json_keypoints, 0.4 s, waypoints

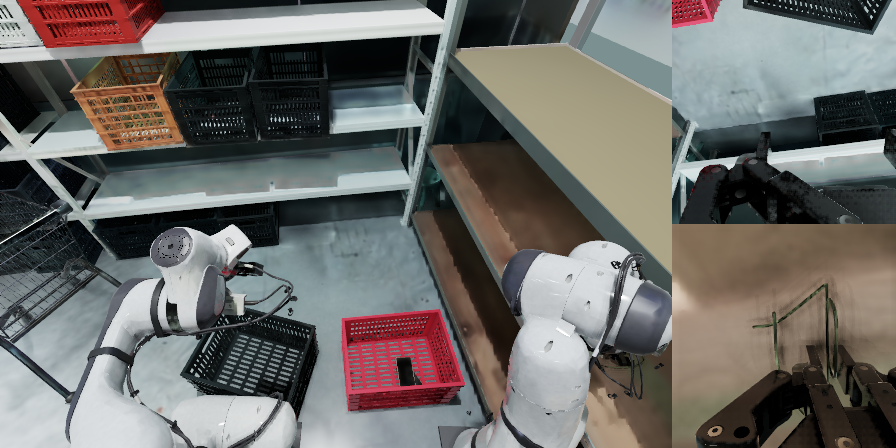R 255 -711 648, -3 -36 -93, 100 -8 0, 18. L 343 359 912, 46 0 -89, 1 100 1, 87. Camera -129 78 1607, 68 3 -73, 3 -100 -1
{"right": {"points": [258.5, -667.9, 760.1, 236.6, -709.2, 647.9, 274.3, -712.3, 648.1]}, "left": {"points": [287.3, 358.1, 1017.9, 343.5, 412.1, 912.1, 342.4, 305.0, 911.0]}}

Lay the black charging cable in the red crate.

{"right": {"points": [258.7, -668.0, 761.2, 245.6, -709.9, 649.1, 265.6, -711.6, 649.2]}, "left": {"points": [287.3, 358.1, 1017.9, 343.5, 412.5, 912.1, 342.4, 304.7, 911.0]}}
